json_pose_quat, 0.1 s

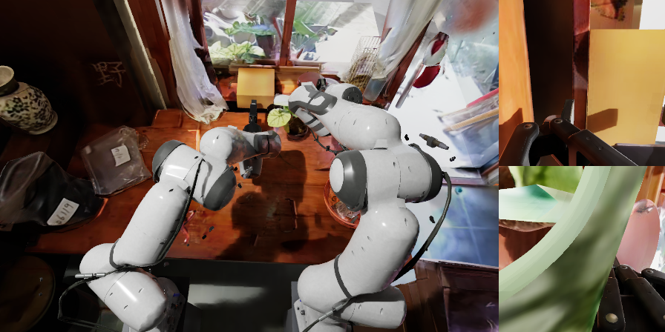R 752 -266 219, 68 12 -72, 71 12 69, 2. L 772 -18 106, 100 0 -4, 4 0 100, 89. Camera -92 -33 1156, 48 2 -88, 4 -100 0
{"right": {"position": [0.752, -0.266, 0.219], "rotation": [0.238, 0.597, 0.711, 0.287], "gripper": 0.002}, "left": {"position": [0.772, -0.018, 0.106], "rotation": [0.490, 0.510, 0.509, 0.491], "gripper": 0.089}}

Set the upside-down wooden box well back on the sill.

{"right": {"position": [0.774, -0.190, 0.222], "rotation": [0.236, 0.583, 0.720, 0.294], "gripper": 0.000}, "left": {"position": [0.722, 0.019, 0.151], "rotation": [0.490, 0.502, 0.508, 0.500]}}
